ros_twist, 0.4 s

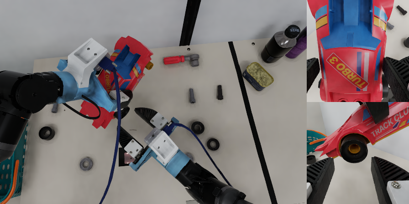R 319 7 163, 75 65 -14, 65 -76 1, 55. L 409 40 229, 39 -44 -81, -73 -68 2, 94. Camera 169 -44 723, 33 -3 -94, -11 -99 -1

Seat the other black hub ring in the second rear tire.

right_twist: {linear: {x: -0.001, y: -0.002, z: 0.000}, angular: {x: 0.00, y: 0.00, z: 0.00}}
right_gripper: {position: 0.055}
left_twist: {linear: {x: 0.000, y: -0.001, z: 0.005}, angular: {x: -0.02, y: 0.00, z: 0.00}}
left_gripper: {position: 0.054}
